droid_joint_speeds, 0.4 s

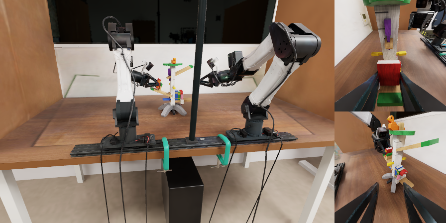R joints 2 60 25 7 -55 -24, 270 -102 203, 47 84 -25, 87 -49 1, 50. L joints 4 114 81 -59 71 92, 374 118 177, 7 -94 -33, -100 -6 -2, 39. Camera -597 174 378, 93 -11 -36, -12 -99 0

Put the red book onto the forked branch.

[0.00, 0.00, 0.00, 0.00, 0.00, 0.00, 0.50, 0.00, 0.01, 0.01, -0.01, 0.00, 0.00, 0.72]
